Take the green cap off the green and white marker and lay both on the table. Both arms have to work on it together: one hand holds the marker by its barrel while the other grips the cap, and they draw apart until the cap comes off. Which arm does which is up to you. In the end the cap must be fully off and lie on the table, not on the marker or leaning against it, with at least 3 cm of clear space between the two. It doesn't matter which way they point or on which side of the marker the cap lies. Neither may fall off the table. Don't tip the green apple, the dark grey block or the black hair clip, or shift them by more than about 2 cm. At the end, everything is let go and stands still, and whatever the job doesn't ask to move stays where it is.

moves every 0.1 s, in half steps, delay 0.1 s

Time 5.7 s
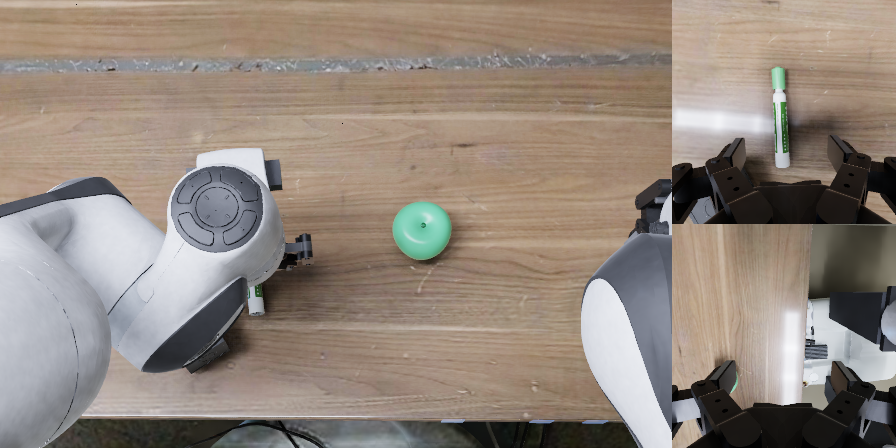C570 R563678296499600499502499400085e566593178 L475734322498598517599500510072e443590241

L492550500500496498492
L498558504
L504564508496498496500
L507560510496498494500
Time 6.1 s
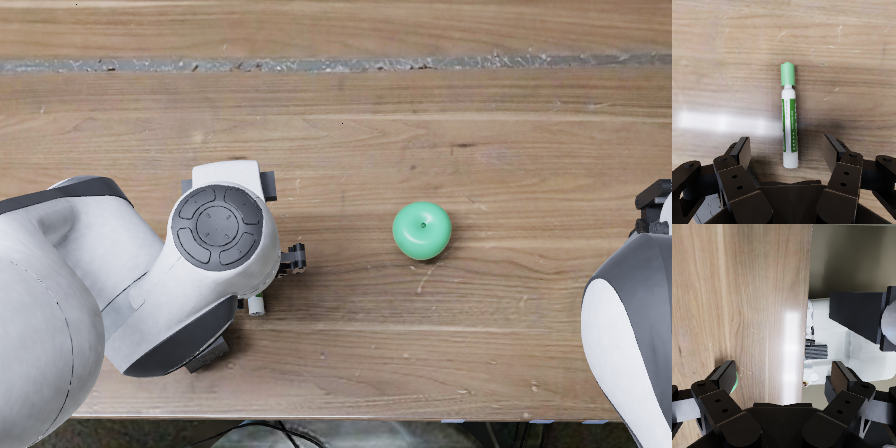C570 R563678296499600499502499400085e566593178 L472737320496598519599502512064e443591243

L511556517496498494500
L511548523
L509546525
L509544525
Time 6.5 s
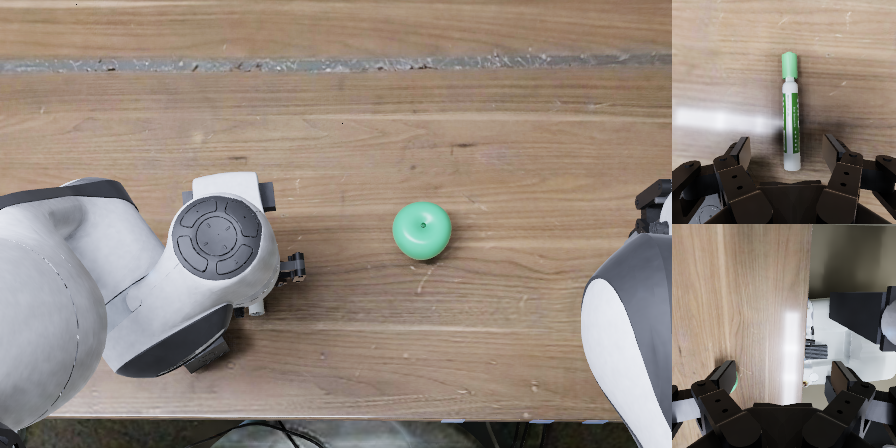C570 R563678296499600499502499400085e566593178 L472741319497598518599501513064e443593247

L509540523
L509540521
L509538521
L509534521
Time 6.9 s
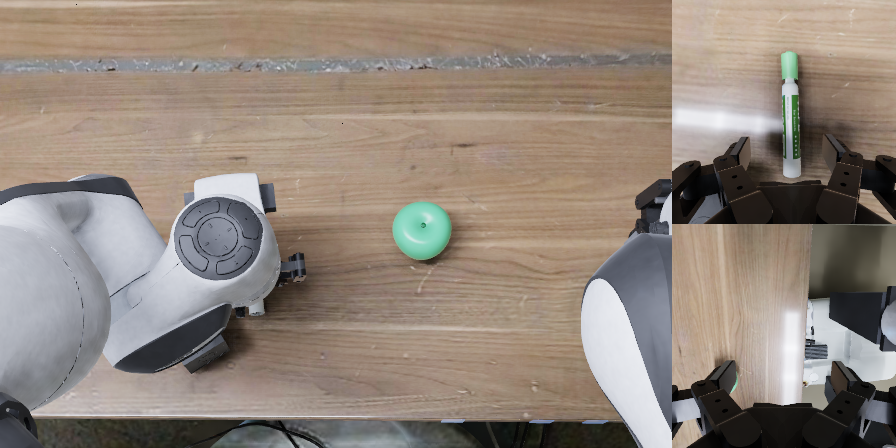C570 R563678296499600499502499400085e566593178 L472744320497598518599501513064e443594250

L507530520
L507528520
L507526518
L507526518
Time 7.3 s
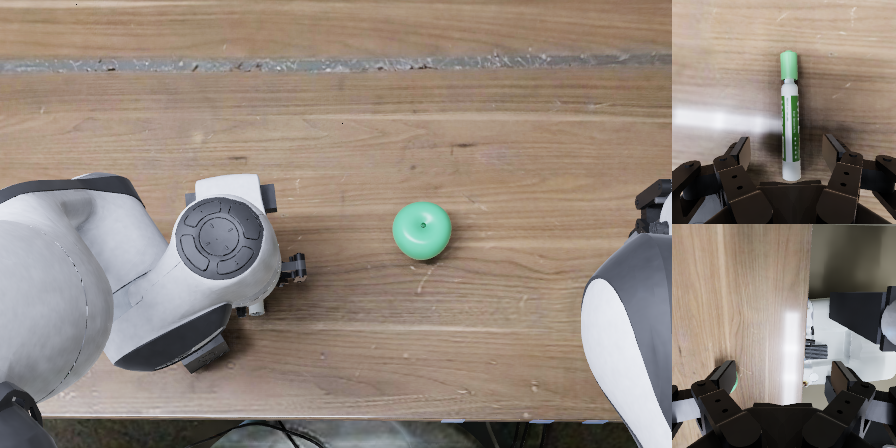C570 R563678296499600499502499400085e566593178 L473745320497598518599501513064e443595251

L507524518
L507524514
L505522510
L504516504
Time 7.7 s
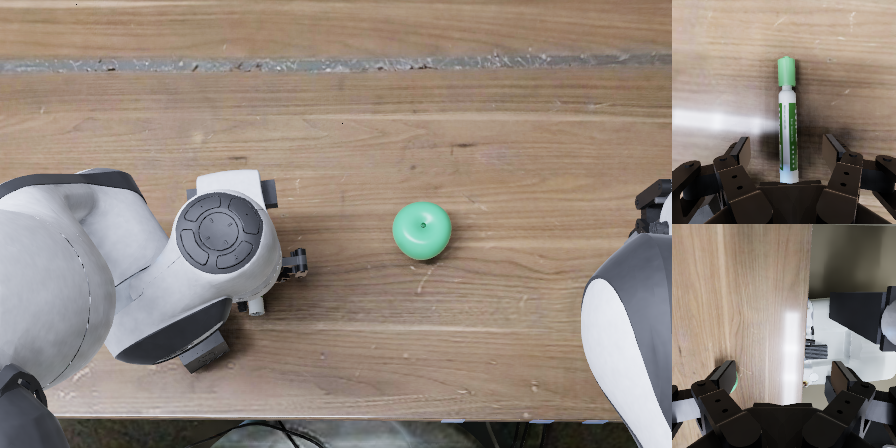C570 R563678296499600499502499400085e566593178 L473747322498598518599500513064e443597253

L502506500
hold
L498490498
L498490498
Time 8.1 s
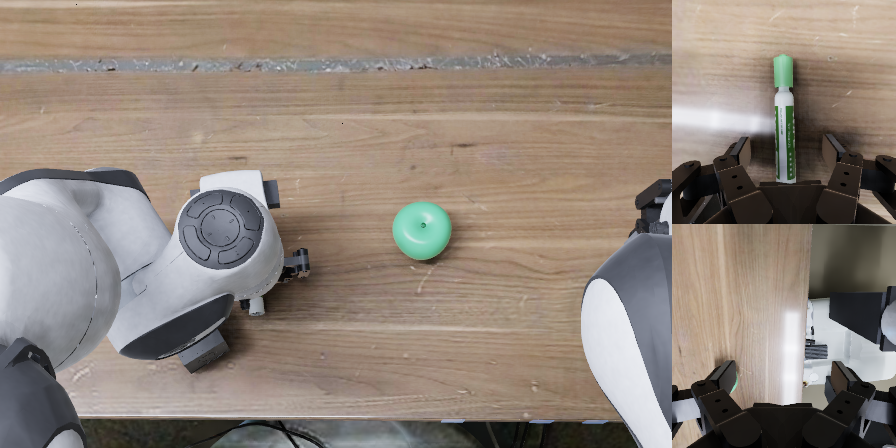C570 R563678296499600499502499400085e566593178 L474749323499599517599499513064e443598256

L498490498
L496490498
L496490498
L496490498
L496490498
L496492496
L496496494
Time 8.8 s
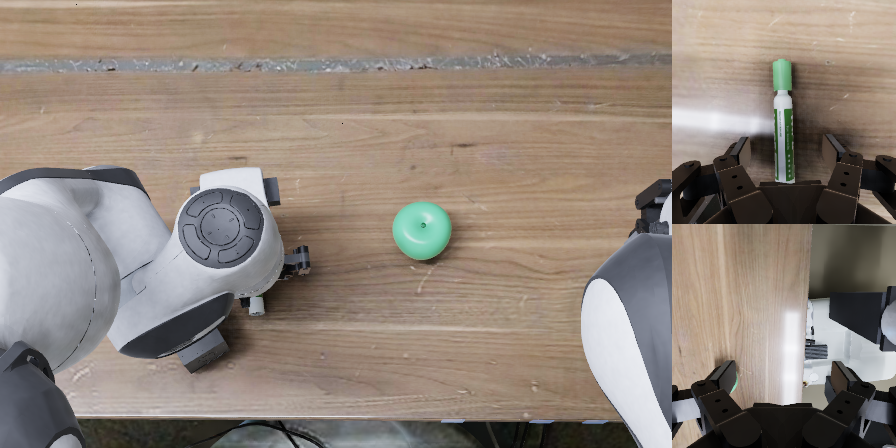C570 R563678296499600499502499400085e566593178 L474748324499598518599499513064e443598256

L497500490
L497502490
L496502494
hold
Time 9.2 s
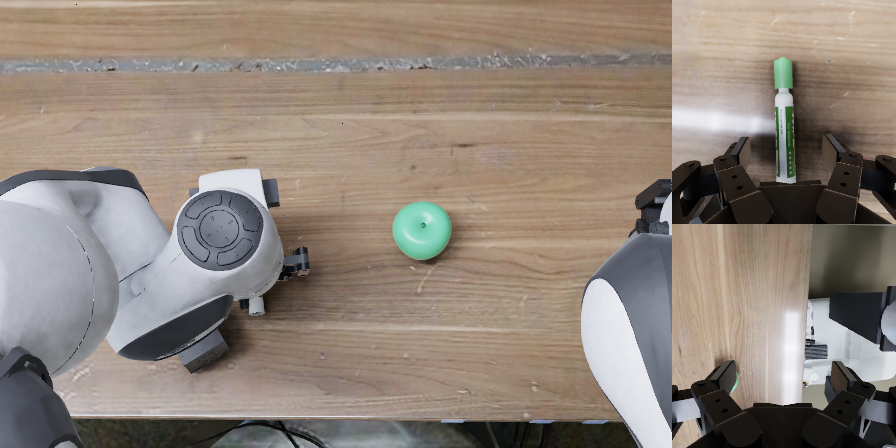C570 R563678296499600499502499400085e566593178 L474748323499598517599499513064e443598255

hold
hold
hold
R489508513500498504466 L500500500500500502460
R478516527500496506466 L500500500500500502460
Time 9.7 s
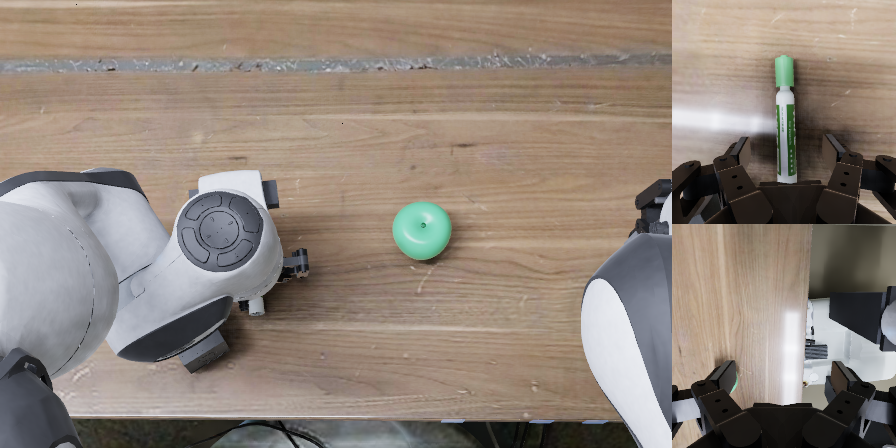C570 R563678296499600499502499400084e566593179 L473748322498599517599499513063e443598255

R461530548497492510467 L500500500500500500460
R446544563495490514482 L502500502500500500460
R453542557493490514500 L502500502500500500469
R450546563491490514500 L502500502500500500479
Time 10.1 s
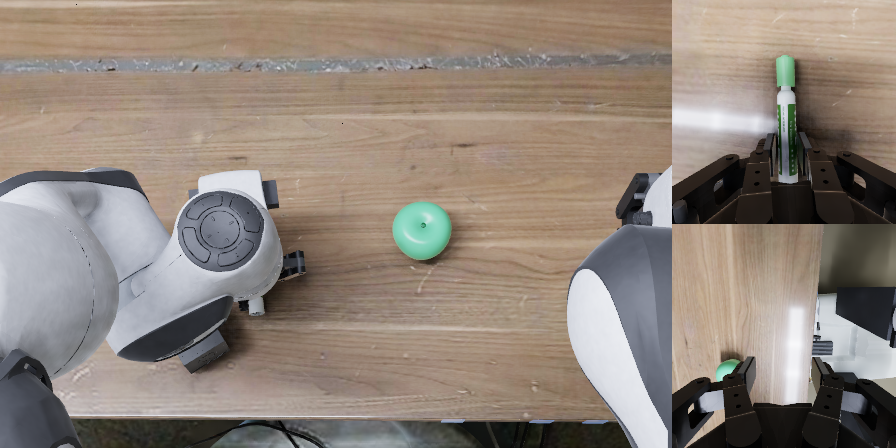C570 R559680300496600501504501400051e567591182 L473748322498599517599500513019e444597255

R448546571491490516500 L502502500500500500484
R457536560493492514500 L502502500500500500484
R452540563493490514500 L502502500500500500484
R446544567493490514500
